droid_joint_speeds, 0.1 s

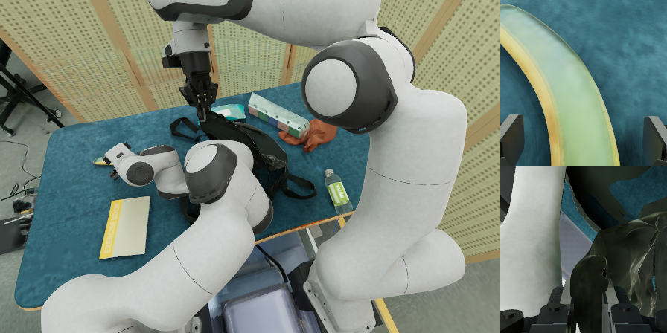R joints -8 34 39 -77 2 72 -58, 485 8 322, -63 7 -77, 53 -70 -49, 13. L joints -65 76 58 -117 -151 167 23, 600 359 25, 64 42 -65, 56 -83 1, 68. Camera 0 8 808, 50 -14 -86, -27 -96 0

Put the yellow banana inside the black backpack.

[0.00, 0.00, 0.00, 0.00, 0.00, 0.00, 0.00, 1.00, 0.00, 0.00, 0.00, 0.00, 0.00, 0.00, 0.00, 0.25]
